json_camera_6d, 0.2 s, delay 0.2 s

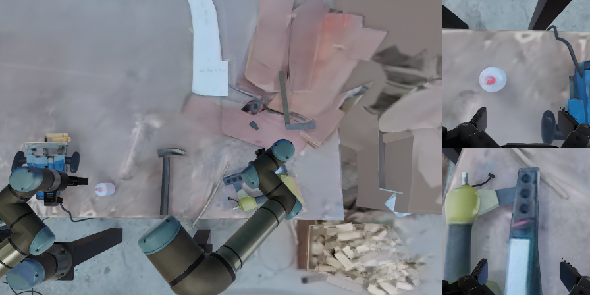R 171 98 1293, -12 29 95, -30 -92 24, 87. L -578 135 1187, 0 14 99, -100 -1 0, 87. Camera 1397, 0 -14 -99
{"right": {"position": [0.171, 0.098, 1.293], "rotation": [-0.945, 0.260, -0.197, -0.304, -0.922, 0.240], "gripper": 0.087}, "left": {"position": [-0.578, 0.135, 1.187], "rotation": [-0.005, 0.990, -0.140, -1.000, -0.005, -0.003], "gripper": 0.087}}

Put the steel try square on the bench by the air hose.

{"right": {"position": [0.171, 0.098, 1.293], "rotation": [-0.945, 0.259, -0.198, -0.303, -0.922, 0.241], "gripper": 0.088}, "left": {"position": [-0.619, 0.107, 1.147], "rotation": [-0.005, 0.990, -0.139, -1.000, -0.005, 0.000], "gripper": 0.087}}
